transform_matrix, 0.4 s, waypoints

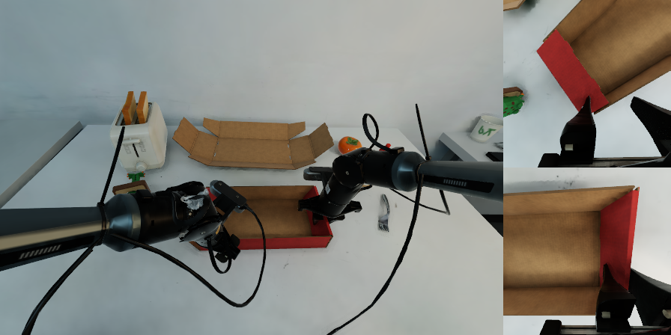R 326 -161 41, 14 1 -99, -2 -100 -2, 21. L 261 106 65, 33 2 -94, -56 -80 -21, 69. Camera 15 32 512, 73 -2 -68, -1 -100 2
right matrix: 0.991 -0.016 0.135 0.326 -0.019 -1.000 0.014 -0.161 0.135 -0.016 -0.991 0.041; gripper: 0.021
left matrix: 0.757 -0.564 0.330 0.261 -0.601 -0.799 0.015 0.106 0.255 -0.210 -0.944 0.065; gripper: 0.069

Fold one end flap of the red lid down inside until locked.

right matrix: 0.986 -0.019 0.168 0.336 -0.019 -1.000 0.000 -0.173 0.168 -0.003 -0.986 0.039; gripper: 0.000
left matrix: 0.761 -0.559 0.330 0.260 -0.599 -0.800 0.026 0.107 0.250 -0.217 -0.944 0.067
